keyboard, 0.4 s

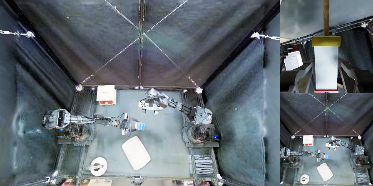R 81 849 261, 1 97 -24, -99 5 14, 45. L 4 956 207, 95 31 -7, 15 -25 96, 43. Camera 1144, 2 90 44, 100 -2 0

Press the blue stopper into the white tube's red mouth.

R> d10 r2 w3 L> a5 f13 s36 i8 e3 j11 x43
